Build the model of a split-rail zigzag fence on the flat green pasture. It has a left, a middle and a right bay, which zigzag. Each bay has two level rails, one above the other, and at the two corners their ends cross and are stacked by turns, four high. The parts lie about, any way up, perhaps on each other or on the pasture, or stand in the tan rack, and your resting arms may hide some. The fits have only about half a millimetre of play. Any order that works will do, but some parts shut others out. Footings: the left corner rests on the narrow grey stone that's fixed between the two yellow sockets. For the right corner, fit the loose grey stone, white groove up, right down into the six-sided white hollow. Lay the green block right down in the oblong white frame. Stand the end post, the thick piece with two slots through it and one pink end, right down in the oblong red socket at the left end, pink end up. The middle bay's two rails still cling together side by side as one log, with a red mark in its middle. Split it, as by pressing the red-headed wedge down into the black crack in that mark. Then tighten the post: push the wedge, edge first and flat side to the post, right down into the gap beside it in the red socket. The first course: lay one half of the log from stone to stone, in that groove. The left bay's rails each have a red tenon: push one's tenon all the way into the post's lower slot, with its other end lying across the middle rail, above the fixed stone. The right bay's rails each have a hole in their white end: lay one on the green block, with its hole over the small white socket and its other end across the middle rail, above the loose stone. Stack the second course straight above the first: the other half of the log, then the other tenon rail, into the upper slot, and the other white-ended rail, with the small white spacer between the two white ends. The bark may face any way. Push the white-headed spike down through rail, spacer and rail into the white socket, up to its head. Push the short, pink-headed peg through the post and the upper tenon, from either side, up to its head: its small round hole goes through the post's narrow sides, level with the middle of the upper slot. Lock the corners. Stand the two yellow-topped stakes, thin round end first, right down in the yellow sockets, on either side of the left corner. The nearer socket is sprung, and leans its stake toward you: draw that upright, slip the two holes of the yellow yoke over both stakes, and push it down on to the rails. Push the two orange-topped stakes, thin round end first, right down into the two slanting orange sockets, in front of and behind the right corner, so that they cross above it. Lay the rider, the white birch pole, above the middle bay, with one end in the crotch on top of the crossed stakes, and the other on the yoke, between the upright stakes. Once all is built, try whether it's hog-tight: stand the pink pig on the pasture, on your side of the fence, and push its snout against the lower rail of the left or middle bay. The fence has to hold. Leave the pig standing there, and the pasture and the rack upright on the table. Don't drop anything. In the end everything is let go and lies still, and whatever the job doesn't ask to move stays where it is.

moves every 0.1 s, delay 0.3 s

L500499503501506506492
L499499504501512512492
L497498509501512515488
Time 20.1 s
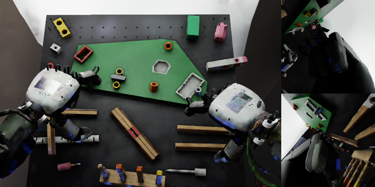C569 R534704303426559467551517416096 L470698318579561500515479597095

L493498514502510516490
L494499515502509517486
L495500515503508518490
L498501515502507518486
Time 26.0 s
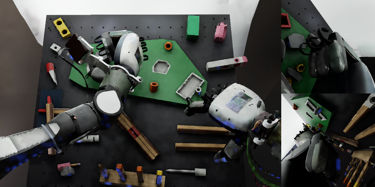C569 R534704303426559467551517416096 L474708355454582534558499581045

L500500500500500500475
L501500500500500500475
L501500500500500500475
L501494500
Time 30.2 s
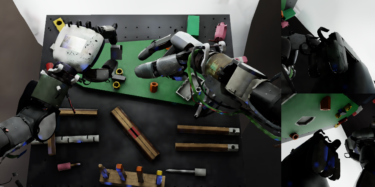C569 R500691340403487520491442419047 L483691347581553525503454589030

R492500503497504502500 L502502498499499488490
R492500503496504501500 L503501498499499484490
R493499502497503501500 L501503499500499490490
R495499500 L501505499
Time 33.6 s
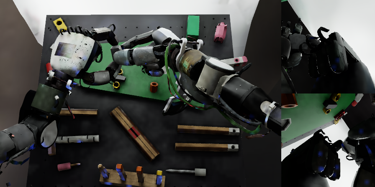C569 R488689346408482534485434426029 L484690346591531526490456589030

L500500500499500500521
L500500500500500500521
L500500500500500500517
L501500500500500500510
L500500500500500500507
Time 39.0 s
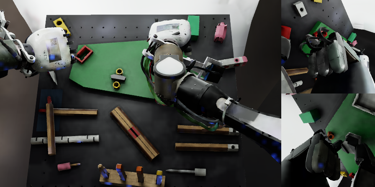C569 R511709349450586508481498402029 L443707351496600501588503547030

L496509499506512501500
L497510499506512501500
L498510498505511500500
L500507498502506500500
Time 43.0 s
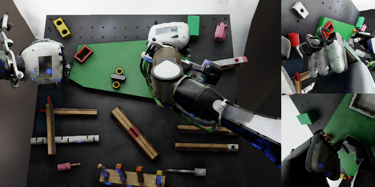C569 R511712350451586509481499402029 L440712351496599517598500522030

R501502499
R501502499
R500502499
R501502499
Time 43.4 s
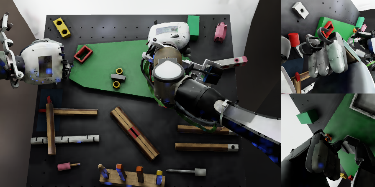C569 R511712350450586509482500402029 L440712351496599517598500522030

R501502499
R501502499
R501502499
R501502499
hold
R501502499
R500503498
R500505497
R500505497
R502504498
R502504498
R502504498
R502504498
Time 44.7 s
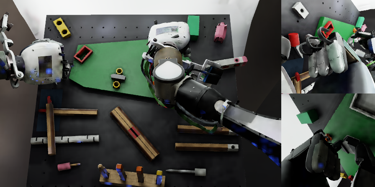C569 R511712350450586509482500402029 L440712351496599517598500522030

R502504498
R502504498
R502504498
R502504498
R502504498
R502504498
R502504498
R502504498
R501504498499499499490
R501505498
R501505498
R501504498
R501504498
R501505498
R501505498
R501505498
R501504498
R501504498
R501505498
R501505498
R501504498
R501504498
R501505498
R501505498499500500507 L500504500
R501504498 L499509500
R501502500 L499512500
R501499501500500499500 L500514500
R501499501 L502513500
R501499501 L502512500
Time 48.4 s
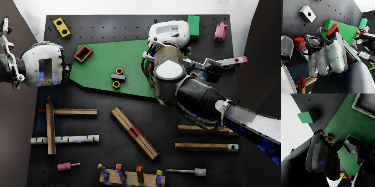C569 R511712351450586509483501401033 L439716352496598518597500522022

L504502499500501500495
L503502498499501500495
L503502498499500500495
R500495500 L503494499500500500507
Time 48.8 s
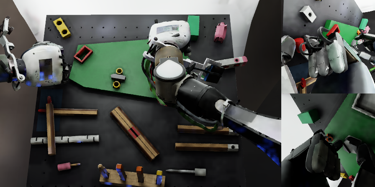C569 R511712351450586510482501402034 L439717352496598518597500522016

R500490501 L503487499
R499481502 L500481499
R499472504 L495477501
R499478504 L492480504
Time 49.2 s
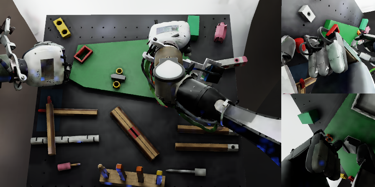C569 R512712350451587509483500402034 L440717351495598517598501522016

R500487505 L489486505
R502494504 L487491505
R501496504 L488493504
R501495504 L489493504
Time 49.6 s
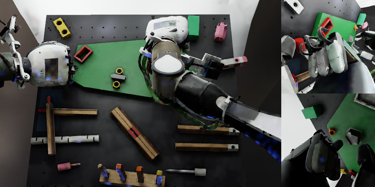C569 R510706349450587508483499401035 L443713350497599516598500520016

R501496503 L489493504
R501498502 L491494503
R500498502 L494496502
R499499501 L496498501
hold
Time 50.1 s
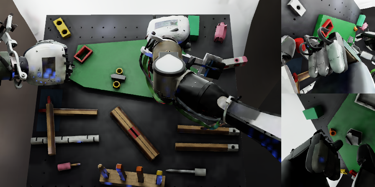C569 R511706350451587508483499401035 L442712350496599516598501520016

hold
hold
R509496501501495506500 L506495501500494499490
R517492501502490512500 L513491501500488499490
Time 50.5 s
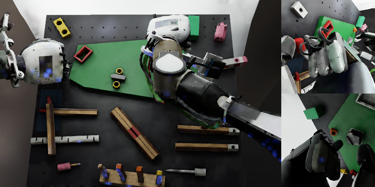C569 R511705350451587508483500401035 L441711351496598517598501521016

R535493503501491512496 L519489501501486499490
R549496504501494509500 L524490500501488498490
R547498505501496507500 L521493499501490498490
R545499504500497506500 L521495500501490499490
R543501503500497506500 L522496500500489499490
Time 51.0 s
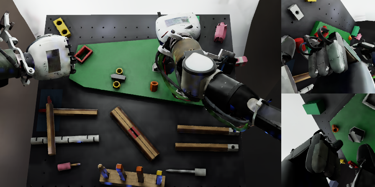C569 R515703350438578503496500400035 L444709352493598516593500537016

R541502503500497505500 L524496500500489499490
R543503504499497503493 L526498500500490499490
R547503505499498503493 L526499501500490499490
R545503506499498503500 L526499501500490499490
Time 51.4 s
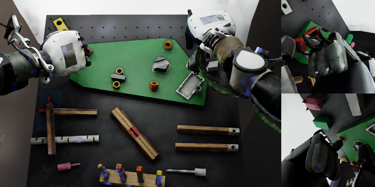C569 R529703351430572499502501400035 L451707353493599515586498552016

R541504505 L532501500500488499490
R536505504499499501500 L536502500500486499490
R533507503498497502500 L532503500500489500490
R530507503498496502500 L526503499500494500490
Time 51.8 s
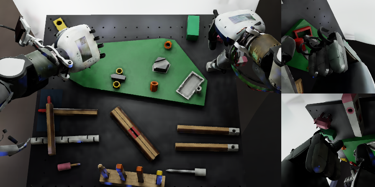C569 R544704352427569495506500400030 L457706353491599514575498566016

R527507503498497501500 L518503499499496500490
R519505502 L512502499
R510506501498497501500 L512503499499494501490
R505506500498496502500 L514504500499491501490
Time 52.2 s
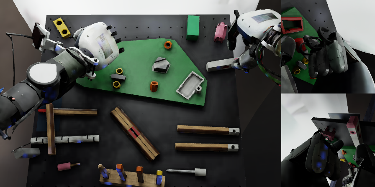C569 R556706352426567491510498401030 L467707353490599513565497576016

R504507501498496501500 L516504499500492501490
R505505501 L517504499500496500490
R503504501 L513505499500495501490
R502504500499499501500 L510505499500493501490
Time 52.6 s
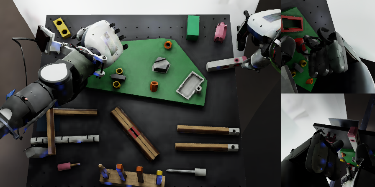C569 R561707352425565487513496401030 L467708354487598512557498582016

R501504500 L510505500500493502490
R502504500499498500500 L511505500500493501490
R501502500 L510504500500496500490
L507502499
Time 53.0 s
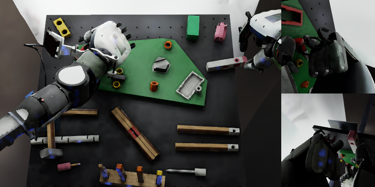C569 R563709353425565485515495401030 L471710354485598510549499587016

L504500499
L502500500
R498501500 L502500500
L502500500
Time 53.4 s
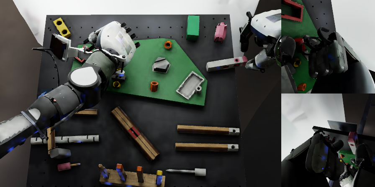C569 R563709353425564484517494402030 L473711353484598509544499590016

L502500500
L502500500
hold
hold
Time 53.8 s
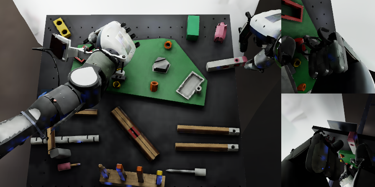C569 R563709353425564483517494402030 L474711353484598509544499590016

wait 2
L499503499
L499506499
L499508498
L499509497
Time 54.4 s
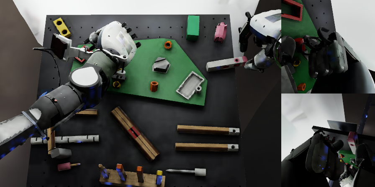C569 R563709353425564483517494402030 L474711354484598509544499590016

L499507498
L499504499
L499502499
L499502499
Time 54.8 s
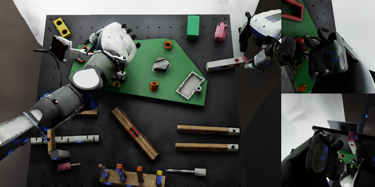C569 R563709353425564483517494402030 L474712354485598510544498590016

L500502499
L500502499
hold
hold
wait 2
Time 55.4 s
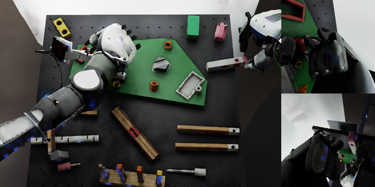C569 R563709353425564483517494402030 L474713353484598509544499590016

R499504499 L500500500500500500507
R499508499
R497511499
R496512499
R496512499
R497512499
R497511499
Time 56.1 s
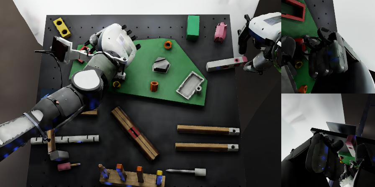C569 R563712353425564483517494402030 L474713353484598509544499590016

R496510499
R497506499500500501495 L500500500500500500517
R498503500500500500495 L500500500500500500517
R500501500500500500493 L500500500500500500509
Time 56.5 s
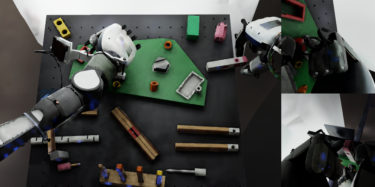C569 R562716352425564483517494402030 L474713353484598509544499590016

R500500500500500500493 L499501499499500500507
R499499500500500500493 L499501499499500500506
R500499500500500500493 L500501499500500500505
R500499500500500500493
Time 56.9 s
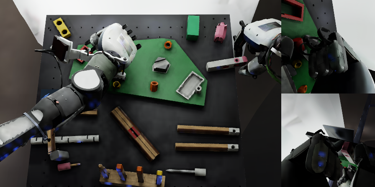C569 R561718352425564483517494402023 L474712354484598510545498589021

R500500500500500500494
R500500500500500500495
R500500500500500500495
R500500500500500500495
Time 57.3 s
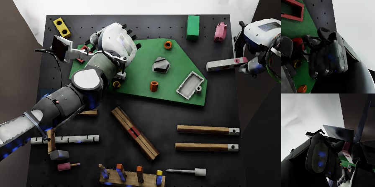C569 R561718352425564483517494402015 L474712354484598510545498589022

R500500500500500500495
R500493500500500500507 L499495500
R500486500 L500490501
R499482500 L502481501
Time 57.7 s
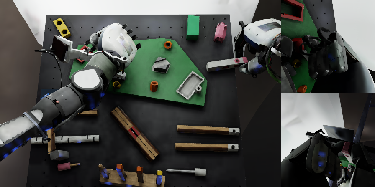C569 R561718352425564483517494402015 L474712354484598510545498589022

R502479502 L501472503
R504486502 L502477505
R503493501 L501486505502499498500
R501498500 L501493503
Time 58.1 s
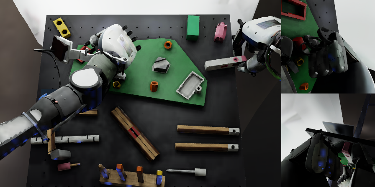C569 R560715352425564482518493402015 L474712352483598507545501589022

L501495502
L501495502
L501495502
L501496502
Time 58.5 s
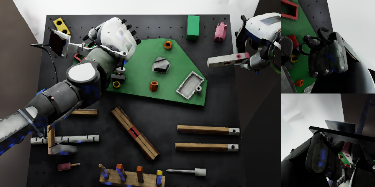C569 R561711352425564483517493402015 L474706353484598509545499589022

L500497501
L501498501
hold
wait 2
R494493500505496496490 L497496499498494496500
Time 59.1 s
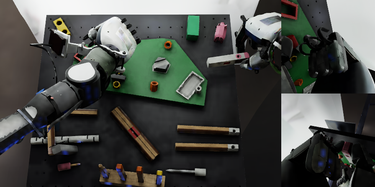C569 R561711352425564483517494402015 L474706353484598509545499589022

R488487501509493491490 L493492497495487492500
R477482500510491491490 L488489496494484490505
R470482500511490491490 L484488496495484490505
R465482500511490492490 L481488495495484491505
R462483499510490493490 L479489493494485491505
